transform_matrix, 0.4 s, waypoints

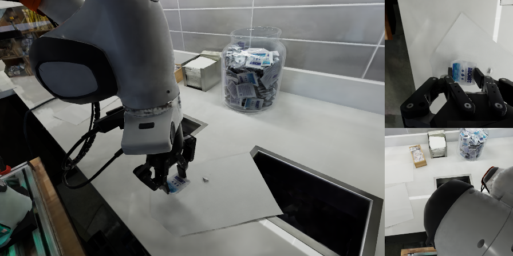R 349 -337 61, 0 0 -100, 100 0 0, 45. Camera 224 -575 404, 51 61 -61, 71 -70 -11
matrix: 0.003 1.000 -0.005 0.349 1.000 -0.003 0.002 -0.337 0.002 -0.005 -1.000 0.061; gripper: 0.045

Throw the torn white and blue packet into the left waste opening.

matrix: -0.113 0.994 -0.005 0.376 0.994 0.113 0.003 -0.288 0.004 -0.005 -1.000 0.064; gripper: 0.006
